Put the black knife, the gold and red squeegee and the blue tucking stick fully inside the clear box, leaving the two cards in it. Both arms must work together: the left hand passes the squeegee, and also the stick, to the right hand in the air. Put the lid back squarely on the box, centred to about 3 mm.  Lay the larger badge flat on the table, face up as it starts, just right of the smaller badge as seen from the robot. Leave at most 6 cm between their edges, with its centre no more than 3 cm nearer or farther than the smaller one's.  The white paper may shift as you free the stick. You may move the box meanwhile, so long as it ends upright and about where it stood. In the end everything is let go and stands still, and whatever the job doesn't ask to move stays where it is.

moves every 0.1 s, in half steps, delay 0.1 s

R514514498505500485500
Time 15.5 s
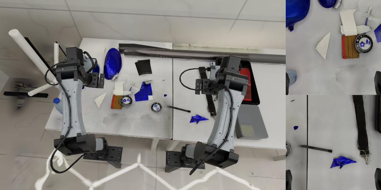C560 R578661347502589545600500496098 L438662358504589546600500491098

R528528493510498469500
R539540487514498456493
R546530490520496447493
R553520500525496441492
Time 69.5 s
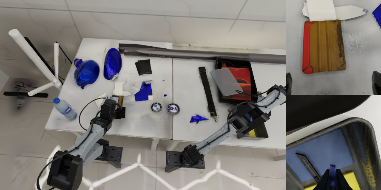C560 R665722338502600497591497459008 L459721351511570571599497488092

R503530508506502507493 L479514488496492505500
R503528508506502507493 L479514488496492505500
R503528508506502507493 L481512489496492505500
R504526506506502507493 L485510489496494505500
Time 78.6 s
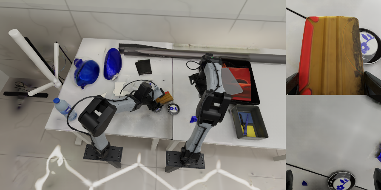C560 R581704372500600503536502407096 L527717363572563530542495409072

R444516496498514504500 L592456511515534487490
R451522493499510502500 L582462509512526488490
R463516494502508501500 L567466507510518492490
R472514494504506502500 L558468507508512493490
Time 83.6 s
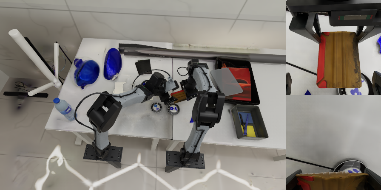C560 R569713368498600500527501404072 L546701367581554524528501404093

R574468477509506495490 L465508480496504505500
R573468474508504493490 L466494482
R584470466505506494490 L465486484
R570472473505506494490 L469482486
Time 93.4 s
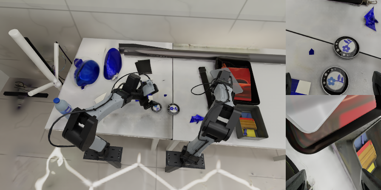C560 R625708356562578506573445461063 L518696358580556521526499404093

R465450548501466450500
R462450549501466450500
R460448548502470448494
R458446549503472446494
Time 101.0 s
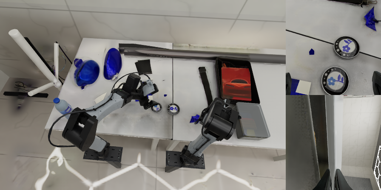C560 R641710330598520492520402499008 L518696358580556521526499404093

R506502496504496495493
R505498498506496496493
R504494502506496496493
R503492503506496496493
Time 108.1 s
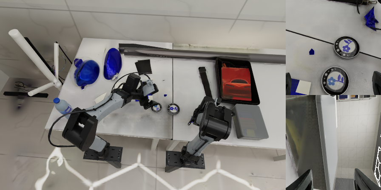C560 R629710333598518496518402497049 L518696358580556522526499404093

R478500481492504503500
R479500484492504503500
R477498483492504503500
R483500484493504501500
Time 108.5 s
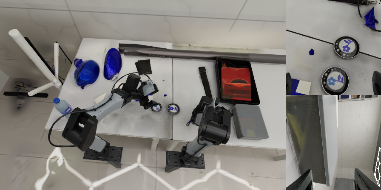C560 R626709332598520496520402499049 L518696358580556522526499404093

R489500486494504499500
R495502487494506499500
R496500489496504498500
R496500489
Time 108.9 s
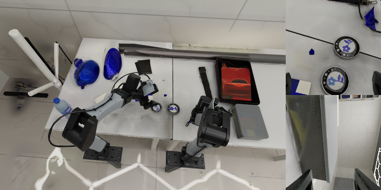C560 R625709331598520495520402500049 L518696358580556522526499404093

R497498492
R497498492
R498498495
R498498495
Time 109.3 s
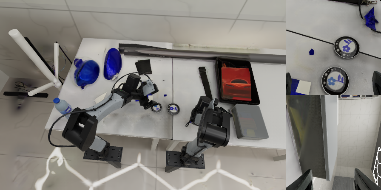C560 R624709330598520494520402501049 L518696358580556522526499404093

R499498497
hold
hold
hold
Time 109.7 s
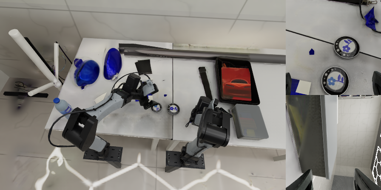C560 R624709330598519493519402501049 L518696358580556522526499404093

hold
hold
hold
hold
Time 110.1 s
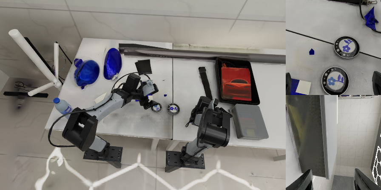C560 R624709330598519493519402501049 L518696358580556522526499404093

hold
hold
hold
hold
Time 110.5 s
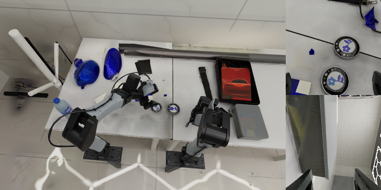C560 R624709330598519493519402501049 L518696358580556522526499404093

hold
hold
hold
hold
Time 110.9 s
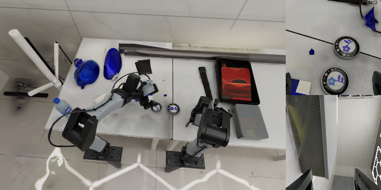C560 R624709330598519493519402501049 L518696358580556522526499404093

done
